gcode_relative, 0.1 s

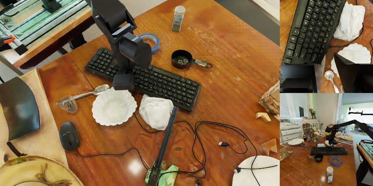R 530 -44 77, 22 -2 -97, 61 -78 16, 21. Camera 777 -260 621, -31 33 -89, 74 67 -1

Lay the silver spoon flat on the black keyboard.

G91 G1 X-14.4 Y-21.9 Z1.2 A-0.4 B2.2 C2.7 S20.7
